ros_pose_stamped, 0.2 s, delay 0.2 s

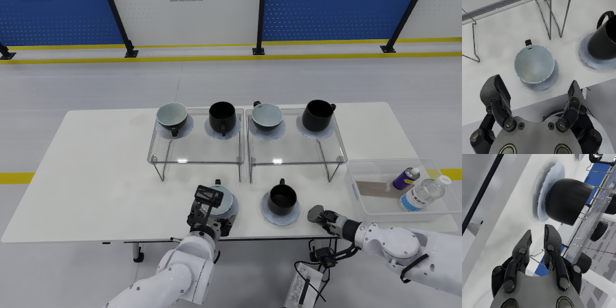R 426 -218 42, 57 59 -58, 31 50 81, 24. L 422 87 111, 79 -18 -58, -29 -95 -9, 113. Camera 157 31 780, 57 1 -82, -1 -100 -2
right_pose: {position: {x: 0.4256, y: -0.2182, z: 0.0418}, orientation: {x: 0.281, y: 0.842, z: 0.415, w: 0.198}}
right_gripper: {position: 0.0235}
left_pose: {position: {x: 0.4222, y: 0.0874, z: 0.1111}, orientation: {x: 0.877, y: -0.152, z: 0.456, w: 0.026}}
left_gripper: {position: 0.1132}

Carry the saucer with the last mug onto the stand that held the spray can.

right_gripper: {position: 0.0222}
left_pose: {position: {x: 0.4221, y: 0.0639, z: 0.1126}, orientation: {x: 0.828, y: -0.287, z: 0.482, w: -0.010}}
left_gripper: {position: 0.0989}
